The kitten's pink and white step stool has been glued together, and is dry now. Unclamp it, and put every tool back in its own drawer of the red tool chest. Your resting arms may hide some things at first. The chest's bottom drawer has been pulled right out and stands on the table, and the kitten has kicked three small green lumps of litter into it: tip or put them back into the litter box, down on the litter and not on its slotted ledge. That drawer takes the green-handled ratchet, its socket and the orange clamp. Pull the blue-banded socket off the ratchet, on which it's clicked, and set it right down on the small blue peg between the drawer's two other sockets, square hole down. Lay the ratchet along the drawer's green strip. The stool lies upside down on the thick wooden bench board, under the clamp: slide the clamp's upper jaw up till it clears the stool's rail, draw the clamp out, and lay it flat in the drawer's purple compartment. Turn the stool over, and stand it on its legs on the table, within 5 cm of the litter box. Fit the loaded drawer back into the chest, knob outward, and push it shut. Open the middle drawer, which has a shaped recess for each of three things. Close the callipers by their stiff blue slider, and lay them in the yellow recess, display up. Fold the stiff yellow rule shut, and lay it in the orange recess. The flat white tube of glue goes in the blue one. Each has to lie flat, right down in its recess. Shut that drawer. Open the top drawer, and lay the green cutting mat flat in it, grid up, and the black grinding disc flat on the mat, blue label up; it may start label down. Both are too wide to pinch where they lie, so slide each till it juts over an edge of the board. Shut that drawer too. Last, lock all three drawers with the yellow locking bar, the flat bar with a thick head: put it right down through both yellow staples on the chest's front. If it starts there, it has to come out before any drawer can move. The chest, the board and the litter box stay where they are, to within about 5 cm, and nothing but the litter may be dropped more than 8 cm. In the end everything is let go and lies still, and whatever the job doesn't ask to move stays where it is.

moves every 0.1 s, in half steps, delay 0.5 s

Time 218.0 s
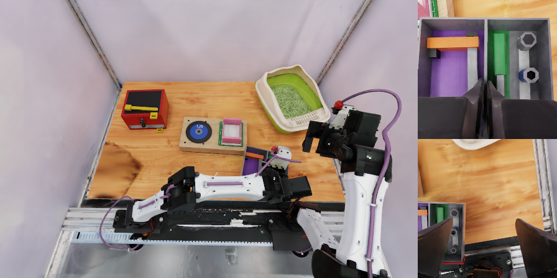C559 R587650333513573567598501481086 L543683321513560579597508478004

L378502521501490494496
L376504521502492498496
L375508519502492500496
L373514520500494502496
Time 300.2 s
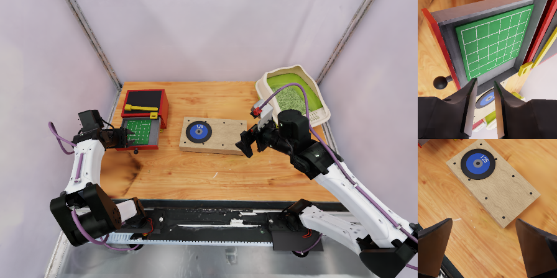C559 R525648342438547563572501570087 L412675360502584555499445584024

L497498486491502504500
L500496488492502501500
L500496490492504501500
L500496492494504501500
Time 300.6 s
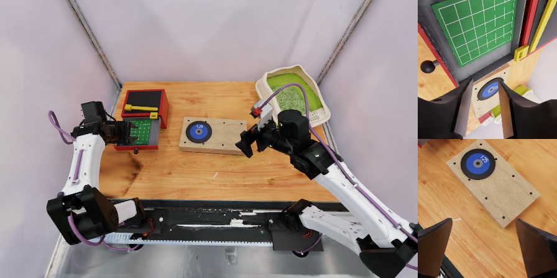C559 R525648342438547563572501570087 L418672360505585553508447584037

L500500492
L501502494
L501502496
hold
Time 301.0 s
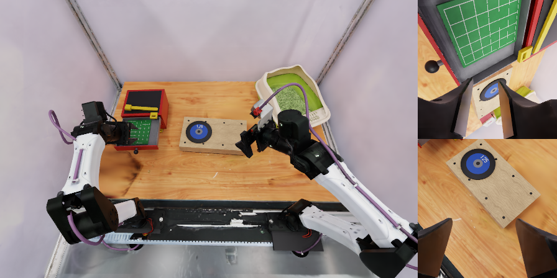C559 R525648342438547563572501570087 L417672360504586551509449585037

hold
hold
hold
hold
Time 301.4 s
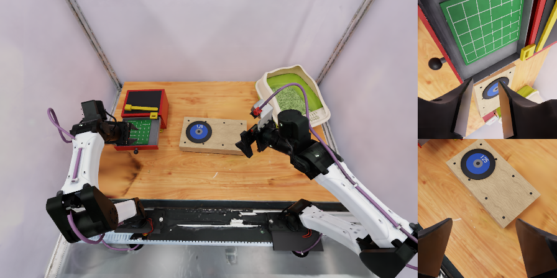C559 R525648342438547563572501570087 L418672358505587549510451586037

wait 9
L526502518500514508500
L555506532495530515500
L557508534495532517512
L542510527497526515512
L537512524495528519509
L551512533494536523500
L553512535494536521510
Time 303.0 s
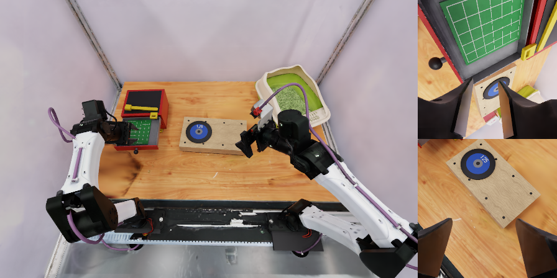C559 R525648342438547563572501570087 L421672360505587548516451586037

L543514523495530517510
L536514518495528519509
L548512528494536523500
L553512531494536521510
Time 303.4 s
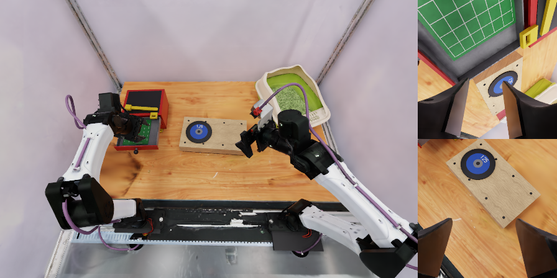C559 R525648342438547563572501570087 L429673365506589546533455583048

L544516520493532520509
L537520513492530520510
L544518516492536524500
L551516521492538524508
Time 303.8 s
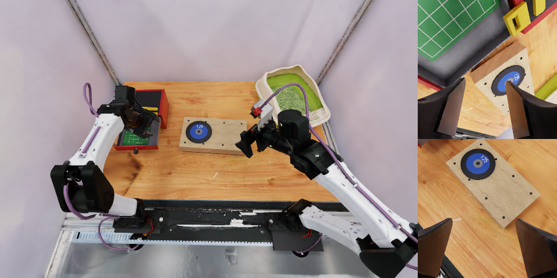C559 R525648342438547563572501570087 L437674370506590544550459576059

L547520514492536522506
L539520511490534522510
L539518511490534524507
L544518516492536524508
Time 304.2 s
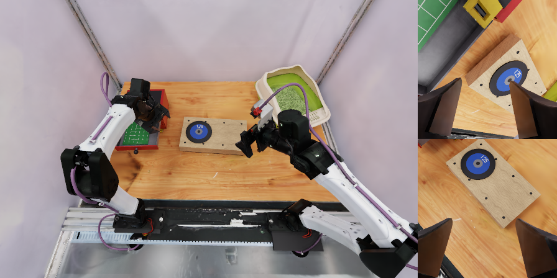C559 R525648342438547563572501570087 L448675377507590542568465564072

L547522514491538526500
L552524515491542528500
L557524522491548530500
L577526532493560538500
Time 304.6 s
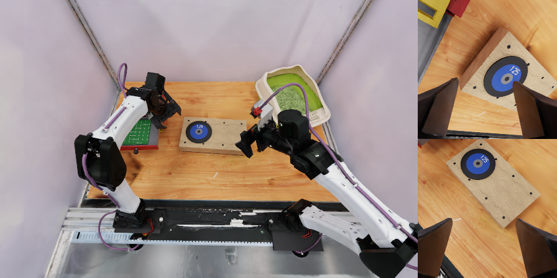C559 R525648342438547563572501570087 L455676381507591541579470553082

L593530542492572544500
L588530536492570544500
L573532523490566543500
L524528496486542535500
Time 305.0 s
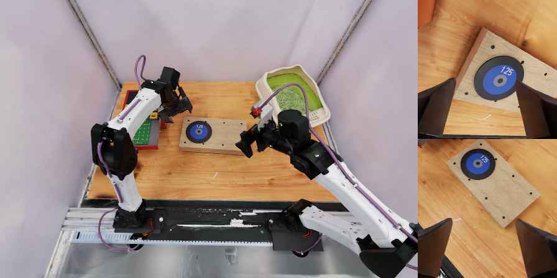C559 R525648342438547563572501570087 L465678387506592540591478536086

L488520482487524527500
L468516469486510521500
L471510473488504514500
L476508480492502510500
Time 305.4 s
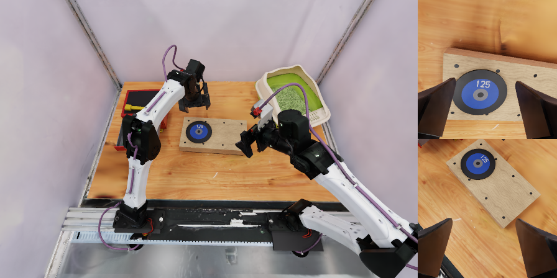C559 R525648342438547563572501570087 L484681398506591541600492503086

L479506486493500507500
L481506487493500507500
L488500488495500505500
L493498493
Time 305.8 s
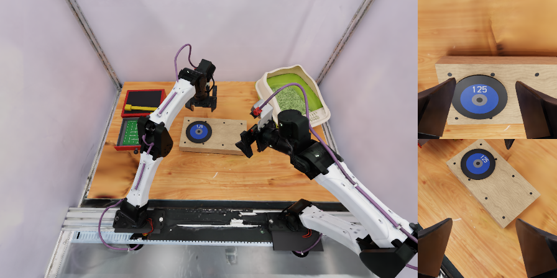C559 R525648342438547563572501570087 L486682397503592538600499493086

L498496498
L500494502
L501494504
L501494504
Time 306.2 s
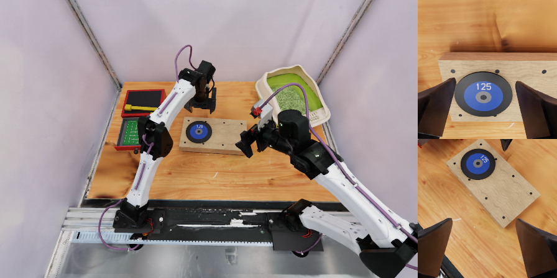C559 R525648342438547563572501570087 L484684395500594535600503492086

L501494506
L501494506
L501494504
L501494504
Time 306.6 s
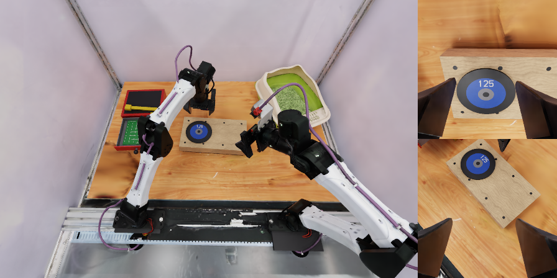C559 R525648342438547563572501570087 L483684395500594534600503492086

L501496504
L501496504
L501496504
L501496504
L501496504
L503496504
L503496504
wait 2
L500504500
L500504498
L498520498500500500485
L496536499500500500485
L493554497500500500478
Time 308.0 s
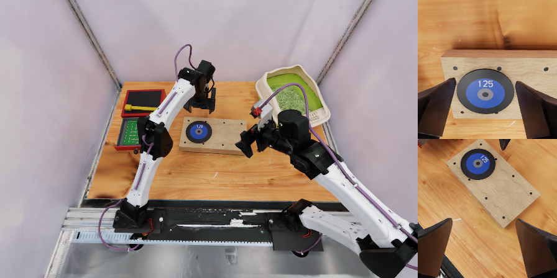C559 R525648342438547563572501570087 L484683395500594535600503492086

L494556503502500500488
L500542508506500497492
L502530510506500497500
L503520507506500497500
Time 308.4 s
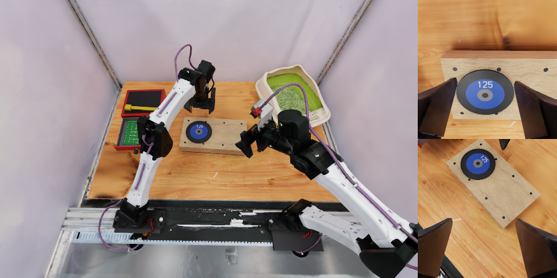C559 R525648342438547563572501570087 L483685395500594534600503492072

L503514504
L500514498
L497516496
L497516494
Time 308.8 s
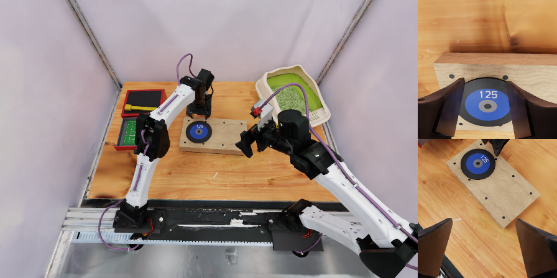C559 R525648342438547563572501570087 L482694395499594533600504493060

L497520494
L497522484
L496524476
L495522464
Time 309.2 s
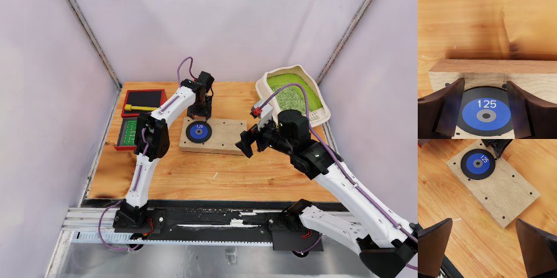C559 R525648342438547563572501570087 L483697396500594535600503493060

L497522450494502503500
L495524440493502503500
L494524436493502505500
L498524435493502505500
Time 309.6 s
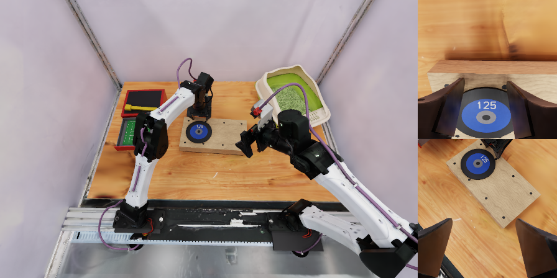C559 R525648342438547563572501570087 L483697396501593537600502493060

L504524432491502506500
L504524432491500504500
L504524432491500504500
L501524431491500504500
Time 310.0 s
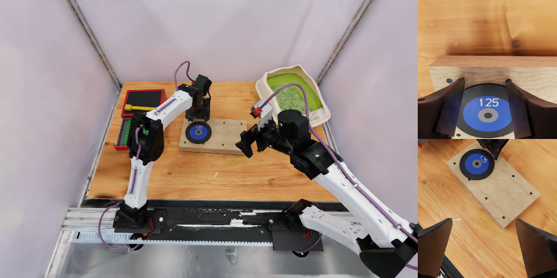C559 R525648342438547563572501570087 L481696392502592539600501493060

L501524429491500504500
L501524441491500504500
L504522455491500504500
L504522467493500503500
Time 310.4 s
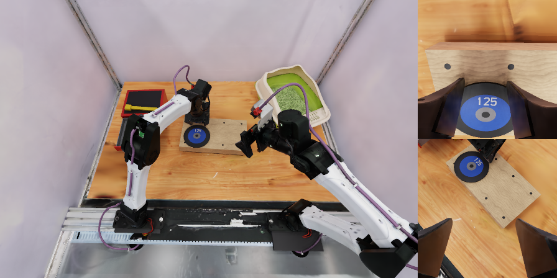C559 R525648342438547563572501570087 L480697386501592539600502493060

L502522469493500503500
L501516484493500503500
L502508498493500503500
L502500512491500504500
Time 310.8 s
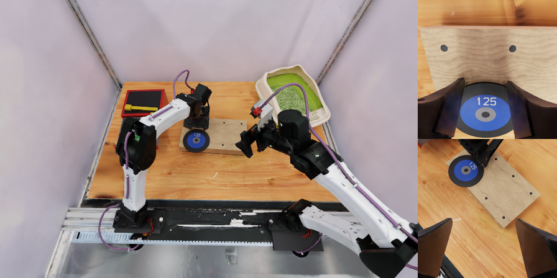C559 R525648342438547563572501570087 L480697381501592539600502493060

L504494524493500503500
L505492528493500503500
L499498518491500504500
L493490505489500506521
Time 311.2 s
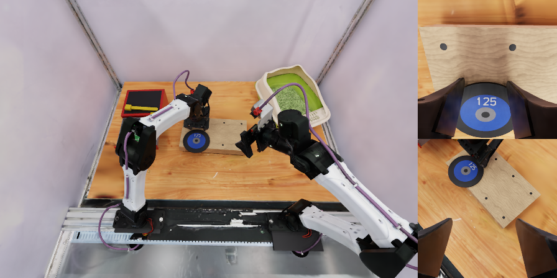C559 R525648342438547563572501570087 L480697381501592539600502493060

L489478496489502504521
L488468488489502504521
L489460486489502504507
L489478486489502504505
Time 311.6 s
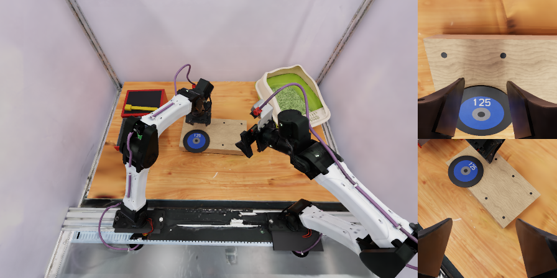C559 R525648342438547563572501570087 L483692386502592540600501493060

L492496487489502504500
L491518485487502507500
L492524489489502504500
L495522495491502504500
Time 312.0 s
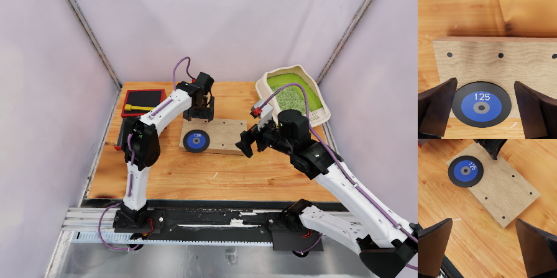C559 R525648342438547563572501570087 L483684386502592540600501493086

L497520496493502503500
L498520498492502501500
L498514498
L500504500
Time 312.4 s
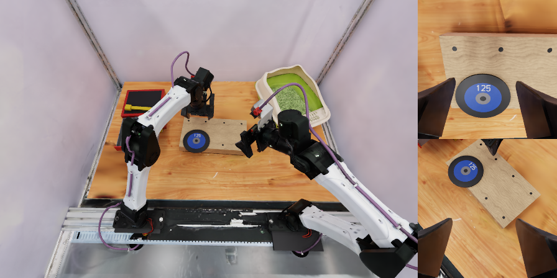C559 R525648342438547563572501570087 L482681385501592539600502493087

hold
L504494501
hold
hold
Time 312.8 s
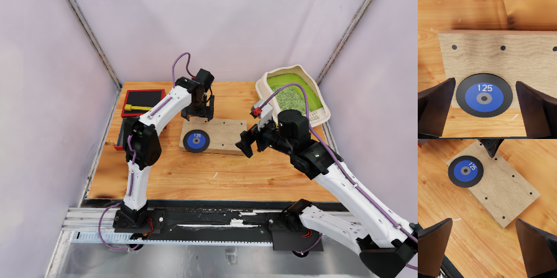C559 R525648342438547563572501570087 L481684385500594535600503493087

hold
hold
L502506487512514510494
L503510475522528520494
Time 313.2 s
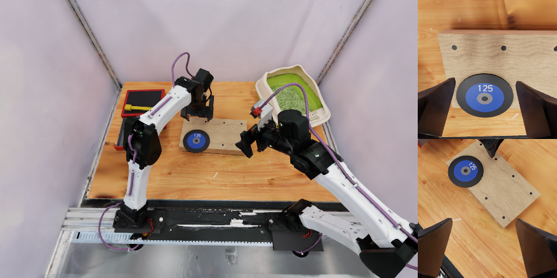C559 R525648342438547563572501570087 L481683385500594535600502492087

L500512467529536527494
L507490470538540528500
L510468490545536522493
L504466501544530520494
L498474502542526521491
L498482498539524521495
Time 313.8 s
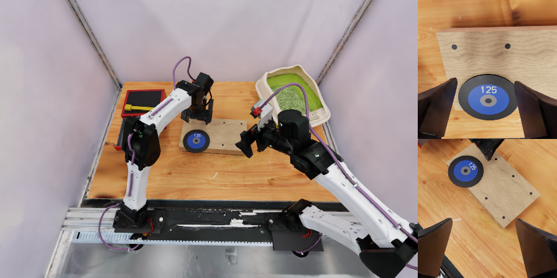C559 R525648342438547563572501570087 L480690380496594535598510484081

L498482490539526523494
L500476488541528523500
L500468490541524521493
L499462496538520519494
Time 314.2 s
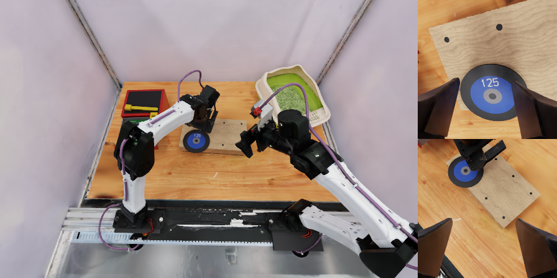C559 R525648342438547563572501570087 L481689376495587548592523468073

L501460494541520521495
L497466486543522524500
L494472481539520525493
L495472487537518522493
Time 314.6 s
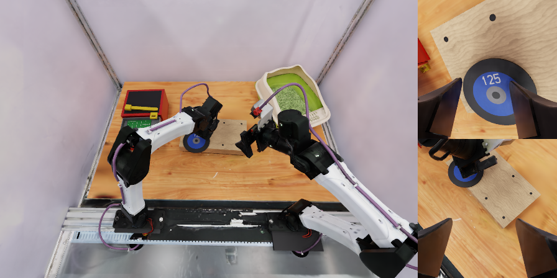C559 R525648342438547563572501570087 L480691372494581558582537457067

L496466491538514519493
L493464487541514521500
L492464479541516525494
L492460477541514523495
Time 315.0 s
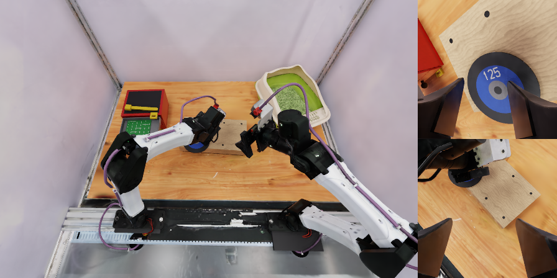C559 R525648342438547563572501570087 L480690368494571570569553452058

L485464483539510521490
L477466486536508518493
L466468480539508521495
L458468473541508523500
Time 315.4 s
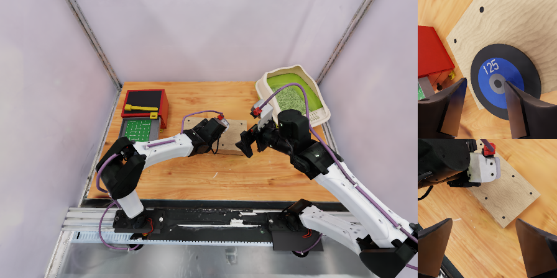C559 R525648342438547563572501570087 L480690366494563578558565452053

L464464470541508523493
L474458472541506521493
L505462462546504528494
L531474445552504537500
